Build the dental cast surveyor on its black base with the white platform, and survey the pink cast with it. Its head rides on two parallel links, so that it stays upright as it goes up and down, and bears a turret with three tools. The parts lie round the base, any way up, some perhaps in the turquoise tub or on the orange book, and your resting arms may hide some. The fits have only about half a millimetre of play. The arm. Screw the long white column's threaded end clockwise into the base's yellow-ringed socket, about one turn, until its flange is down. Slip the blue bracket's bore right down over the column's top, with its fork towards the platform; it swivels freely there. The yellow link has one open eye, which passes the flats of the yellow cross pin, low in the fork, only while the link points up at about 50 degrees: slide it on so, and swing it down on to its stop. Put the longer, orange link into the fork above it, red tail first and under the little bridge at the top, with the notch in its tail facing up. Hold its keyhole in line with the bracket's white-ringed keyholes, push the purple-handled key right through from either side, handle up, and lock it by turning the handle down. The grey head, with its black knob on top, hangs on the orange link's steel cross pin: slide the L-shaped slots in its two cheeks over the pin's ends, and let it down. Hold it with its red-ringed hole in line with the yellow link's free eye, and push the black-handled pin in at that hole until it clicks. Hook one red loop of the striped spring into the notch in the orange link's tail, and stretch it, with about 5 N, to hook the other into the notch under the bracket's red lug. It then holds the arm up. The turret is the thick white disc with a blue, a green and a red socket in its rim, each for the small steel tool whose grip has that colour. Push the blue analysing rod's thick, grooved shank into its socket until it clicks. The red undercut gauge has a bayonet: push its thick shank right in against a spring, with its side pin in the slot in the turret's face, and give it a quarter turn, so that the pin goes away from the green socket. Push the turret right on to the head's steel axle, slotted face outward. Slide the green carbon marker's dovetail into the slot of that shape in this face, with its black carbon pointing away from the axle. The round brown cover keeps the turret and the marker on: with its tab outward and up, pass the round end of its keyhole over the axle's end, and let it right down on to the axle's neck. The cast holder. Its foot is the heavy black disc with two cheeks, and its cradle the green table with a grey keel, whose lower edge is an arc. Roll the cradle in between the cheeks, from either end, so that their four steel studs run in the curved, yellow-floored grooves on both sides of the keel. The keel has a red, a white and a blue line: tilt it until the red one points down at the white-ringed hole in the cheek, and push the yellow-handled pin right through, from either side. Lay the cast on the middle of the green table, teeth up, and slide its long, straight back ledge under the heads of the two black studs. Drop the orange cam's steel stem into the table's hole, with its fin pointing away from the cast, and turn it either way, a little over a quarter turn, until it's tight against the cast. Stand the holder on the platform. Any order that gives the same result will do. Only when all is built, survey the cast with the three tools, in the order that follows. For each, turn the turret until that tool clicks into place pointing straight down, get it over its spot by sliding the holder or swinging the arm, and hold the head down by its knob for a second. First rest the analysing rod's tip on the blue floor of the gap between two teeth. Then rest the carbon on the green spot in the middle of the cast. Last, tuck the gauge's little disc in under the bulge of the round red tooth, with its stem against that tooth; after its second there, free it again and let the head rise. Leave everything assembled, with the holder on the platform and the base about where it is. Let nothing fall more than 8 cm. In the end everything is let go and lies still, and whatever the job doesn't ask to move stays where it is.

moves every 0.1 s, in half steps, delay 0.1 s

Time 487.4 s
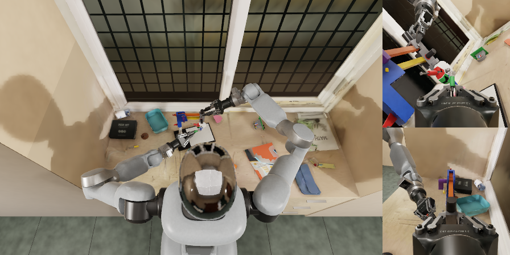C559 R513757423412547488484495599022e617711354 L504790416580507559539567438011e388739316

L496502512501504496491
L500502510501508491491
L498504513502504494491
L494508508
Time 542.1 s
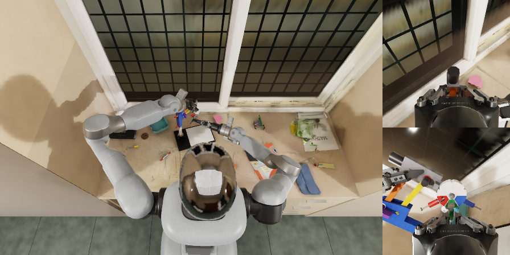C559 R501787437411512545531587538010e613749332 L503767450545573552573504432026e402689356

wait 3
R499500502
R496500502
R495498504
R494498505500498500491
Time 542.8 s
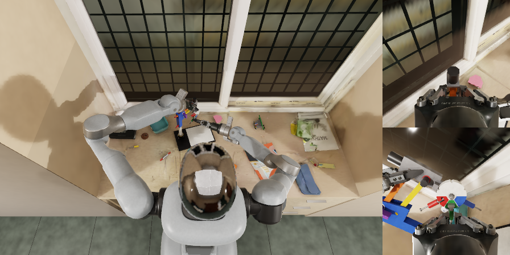C559 R501788437411512544531587538010e613749332 L503767450545573552573504432026e402689356

R495498507
R497498505500498503491
R497498505
R497498505
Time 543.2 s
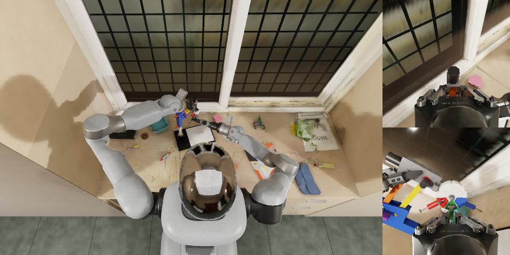C559 R500788438411512543530587538010e611749334 L503767450545573552573504432026e402689356

R498498503500502503491
R499498502500504503491
R500498500499502502491
R501498498498496499491
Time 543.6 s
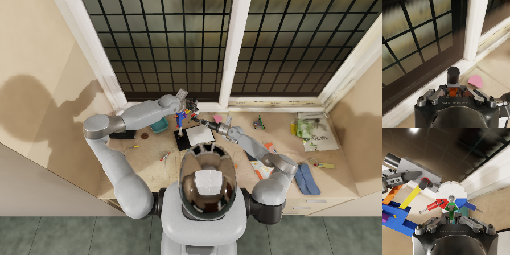C559 R499788439411511544530588538010e610749334 L503767450545573552573504432026e402689356

R501498498498494499491
R502498501500494497491
R500500500500500500491
R502498501500504503491
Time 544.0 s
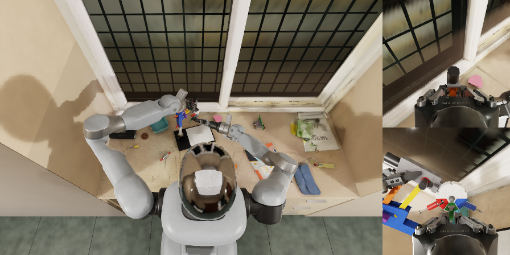C559 R499787439410512542530587538010e610748335 L503767450545573552573504432026e402689356

hold
hold
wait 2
R500498500502500501514
R500498500500500500509
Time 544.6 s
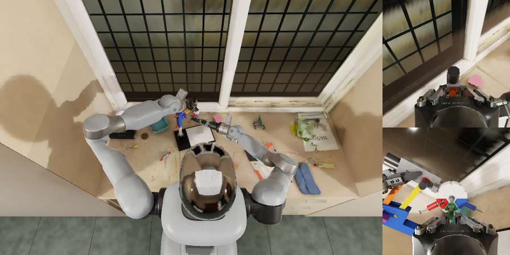C559 R499787439410511543529588538010e610749335 L503767450545573552573504432026e402689356

R500500500500500500507
hold
hold
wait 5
L510500492500510500490
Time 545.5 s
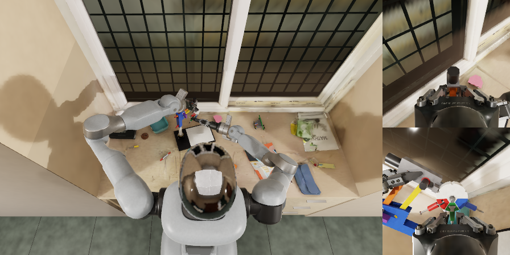C559 R499787439410511543529588538019e610749335 L503767450545573552573504432026e402689356

L520500482500520500490
L520500478500522500490
L520500478500524500490e508464503
R502496504 L519500477500522500490e511458505
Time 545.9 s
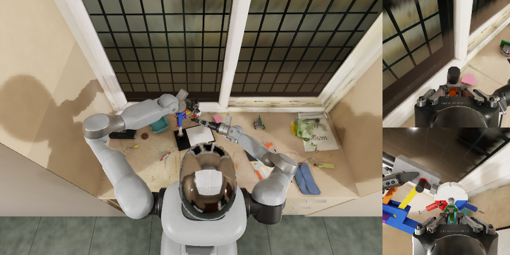C559 R499788438410511542529588538019e610749334 L507766447551572547564504423026e402687356

R503496507 L516502477499520502490
R503494507 L516504477497516500490
R504494508 L511504484497510500490
R505494511 L513504482498510499490e509478504
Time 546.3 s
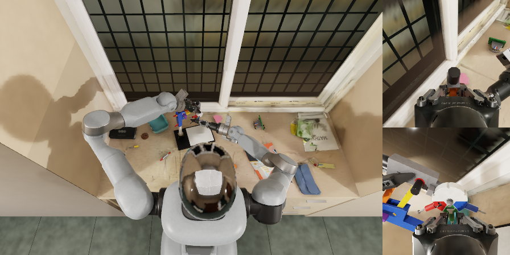C559 R498788437410512542529588538019e610749334 L509766445556572541555505417026e403681356

R505494511 L513504478498512499490e509474504
R505492511 L514506476497512500490
R506492512 L517506473497514500490
R506492512 L518506471496514499490
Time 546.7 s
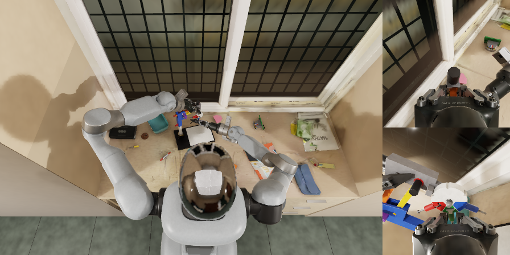C559 R498788437410512541529588538019e610749334 L509766444558572539550506414026e404678357

R505492513 L516506474496508499490
R505492513 L516506477496506499490
R507492515 L516506477496506499490e506492502
R507492515 L516506477496504499490
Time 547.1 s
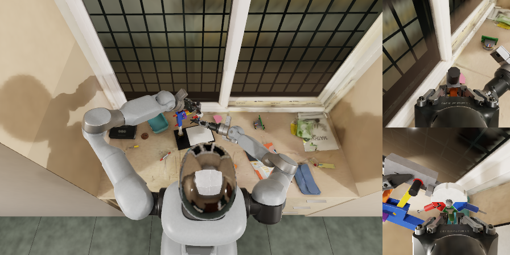C559 R498788437410512541529588538019e610749334 L510766444558572537548506413026e404678357

R505492513 L516506477496504499490
R505492513 L516506477497504498490
R505492513 L516506477497506498490
R505492513 L517506475497506498490
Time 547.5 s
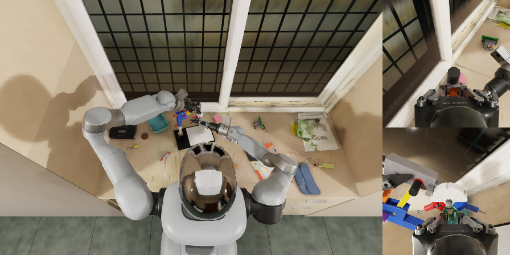C559 R498788437410512541529588538019e610749334 L510766444558572537548506413026e405677357

R505492513 L514506476496504499490
R505492513 L514506476496504499490
R505492513 L514506476496504499490
R505492513 L516506477496506499490
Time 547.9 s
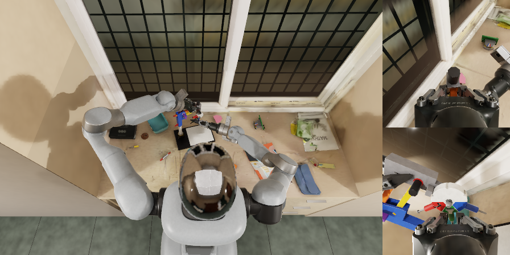C559 R498789437410512541529588538019e610749334 L510766444558572537548507413026e405677357

R505492513 L517506475496506499490
R505492513 L513504482
R505492513 L510504485498502499490
R505492513 L507502490
R506492512 L506502492
R506492512 L502502497498502499490
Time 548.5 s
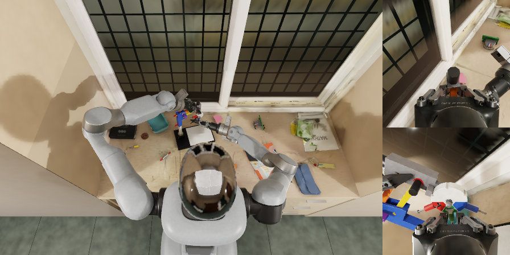C559 R498789437410512541529588538019e610749334 L510766444558572538548507413026e405677357

R505492513 L501502498e506486502
R505492513 Le506486502
R506492512 L502502497
R506492512 L503502495500500500514
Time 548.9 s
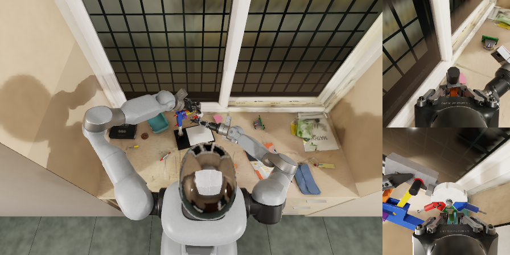C559 R498789437410512542529588538019e610749334 L510766444558572537548506412026e406675357

R506492512 L503502495500500500509
R505492511 L503500492500500500507
R503494507 L501500496
R503494507 L502500494
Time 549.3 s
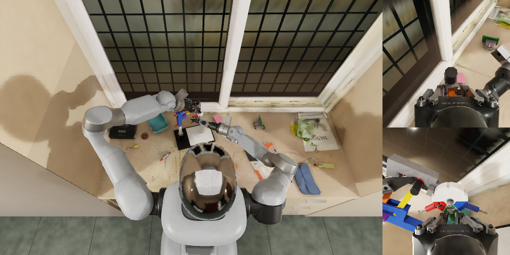C559 R499788438410511542529588538019e610749334 L510766444558572538548507413034e405675357

R503494507 L503502495
R503494507 L502502497
R501494506 L501500496
R501494506 L502500494
R502496504 L502502494
R502496504 L503502495
R502496504 L503502495
R502496504 L502502494
R502496504 L502502494
R502496504 L502502494
R502496504 L503502495
R502496504 L503502495
R502496504 L502502494
R500496503 L502502494
L502502494
L502502494
L503502495
R512496496 L489482478497502500500
R526494491 L473462462496504499500
R531498490 L473458462
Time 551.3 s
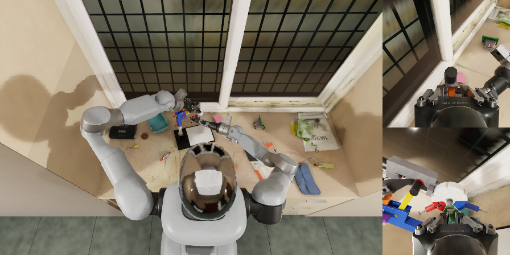C559 R499787438410511542529588538019e611749334 L509764443558572538548507413034e404674356

R532504486 L473460462
R531504483 L471454458497504498500
R527506482 L474456464
R515508489 L472452471500496500500e471470461
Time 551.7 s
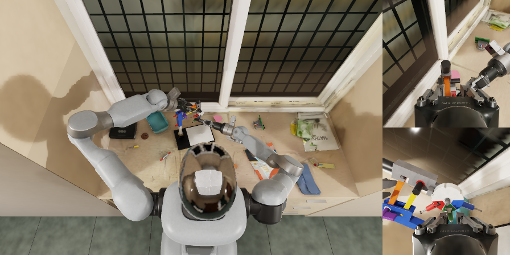C559 R505785437410510543529588539019e615747332 L502755436559572535547505412034e396670348

R500510486 L463446476502490501500e469468454
R491514481 L459438481504490501500
R491514481 L475466490503494500500
R491514481 L468470490503486500500
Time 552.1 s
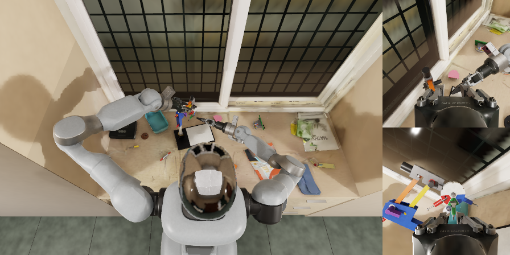C559 R508784438411510545529587539019e617747331 L496744429558572538550504414034e389665338

R491514481 L451464486504478498500e467486445
R493512485 L448456483507478497500e466482437
R497508491 L442468482508474499500
R499506494 L435476481507468497500
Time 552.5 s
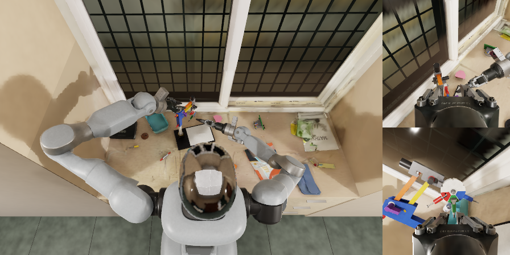C559 R507785436410511543529588538019e617747331 L486737426553570548563506422034e383664328

R500504497 L458486483504478498500
L459492486506478499500
L438496488506468499500e477514452
L431506484507464497500e475520448
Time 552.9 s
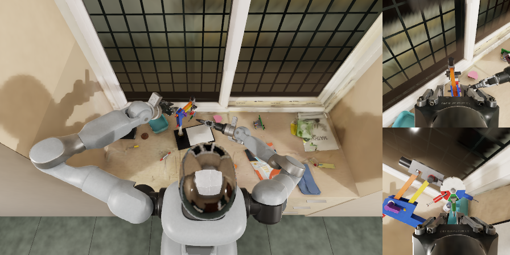C559 R507786435410511543529588538019e617747330 L475735423543567560577507437034e377668318

L434510486509464497500
L435522484507464497500
L437526485507464497500
L439534486505464496500
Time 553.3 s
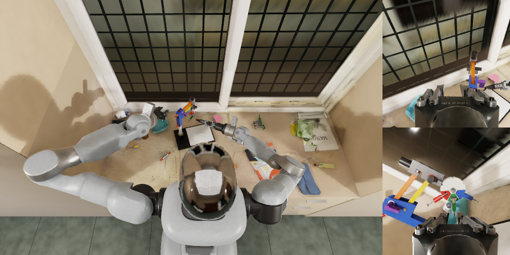C559 R507786435410511543529588538019e617747330 L461737420527563573591509460034e373674310

L439542486505464496500
L460528491504478498500
L461534493504480498500
L448540498507472497500
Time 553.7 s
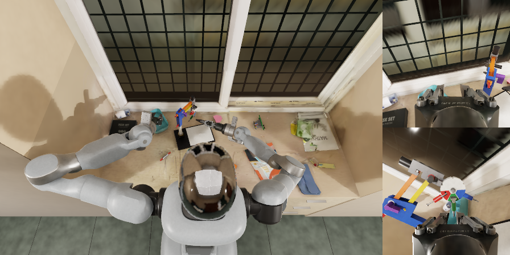C559 R507786435410511543529588538019e617747330 L451744417512559580598507479034e372678308

L457544492501476498500
L460542494503478500500
L452548498506474499500e504516525
L454554492503476500500e506518526
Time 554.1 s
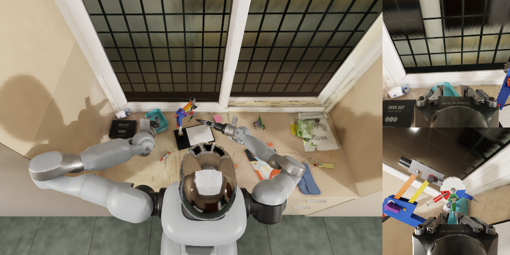C559 R507786435410511543529588538019e617747330 L444750416501556583600506495034e372678310

L458550497503478500500
L454554502504476498500
L450564499503474500500
L451564500504476501500
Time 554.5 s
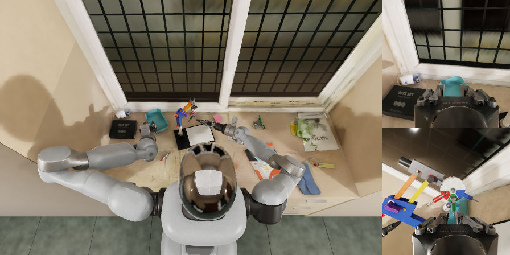C559 R507786435410511543529588538019e617747330 L435763414486554583599503514034e374681319

L456566501504478501500e518530544
L454568500503478500500e516538540
L471540504503486500500
L474538506502488501500
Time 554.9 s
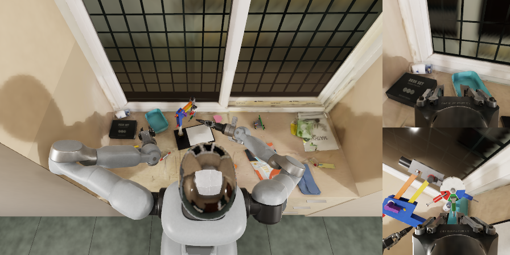C559 R507786435410511543529588538019e617747330 L428776413475553581596502528034e378686328

L468550507504484501500
L461566504504482501500
L472542505502488501500e504542505
L475540507502490501500e500548497
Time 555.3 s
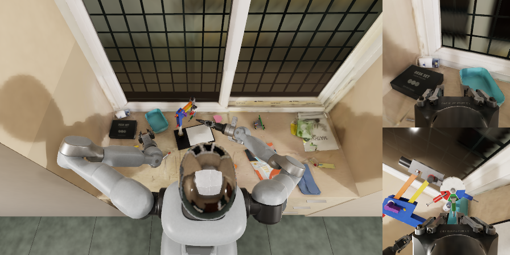C559 R507786435410511543529588538019e617747330 L423786413468551580593500537034e382691334

L472554509503488500500
L467570506502486501500
L477540508502490501500e506542499
L480538511502494501500e499548487
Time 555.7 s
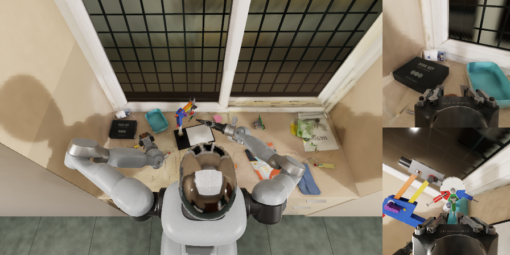C559 R507786435410511543529588538019e617747330 L420796414464551578590499543034e384699337

L478544511502494501500
L479550510502494501500
L485536511e506540492
L487520508e497536481
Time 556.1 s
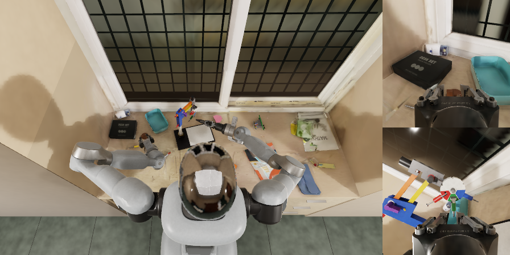C559 R507786435410511543529588538019e617747330 L418805415461551577589499545034e385707336

L485516507
L488516511
L489518509
L490514508e499530484
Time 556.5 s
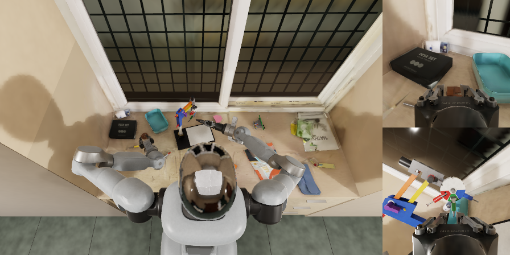C559 R507786435410511543529588538019e617747330 L417810416461550577589499546034e385712334

L493512507e496532478
L488512504
L487510508
L490510508
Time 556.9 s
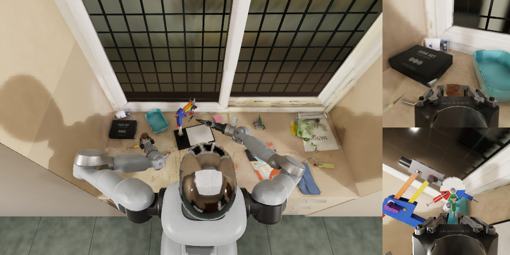C559 R507786435410511543529588538019e617747330 L416813417461550577589499546034e385717331

L493508507e500522486
L494502505e499520484
L489500502
L489498502
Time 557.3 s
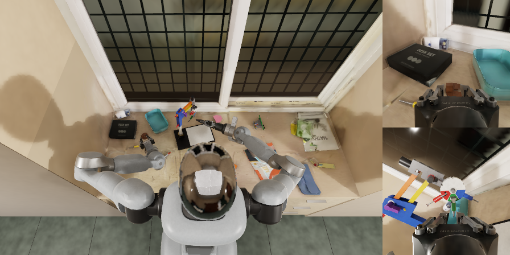C559 R507786435410511543529588538019e617747330 L417814418461551577589498546034e385719330

L492498501
L492498501
L492498501
L492498501
L492498501
L493498503
L494500501
hold
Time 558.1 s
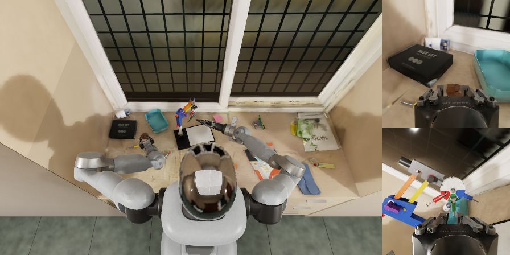C559 R507786435410511543529588538019e617747330 L416814418461550577589499546034e385719330

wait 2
L495510507499494502500
L492518511497492500500
L498516513498494499500
L495512511e506522492
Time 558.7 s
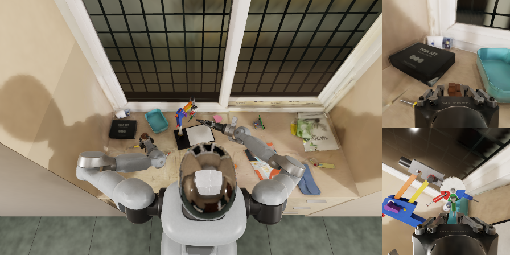C559 R507786435410511543529588538019e617747330 L415816419458551575587500549034e386721331

L499514509e502526487
L497514505
L498512506
L501510508
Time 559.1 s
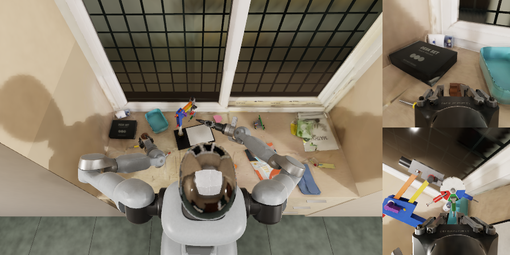C559 R507786435410511543529588538019e617747330 L413818420457551574586500550034e386724329

L500512507
L501508506e502518490
L503504502e501518488
hold
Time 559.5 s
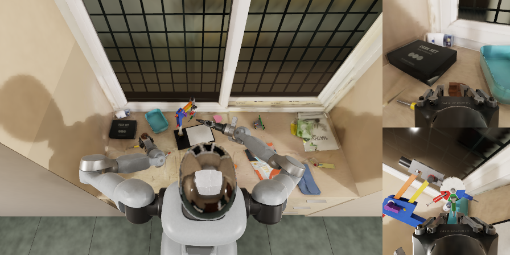C559 R507786435410511543529588538019e617747330 L413820421457551575587500550034e387726329

hold
hold
L502500501500500500466
L502500501500500500466
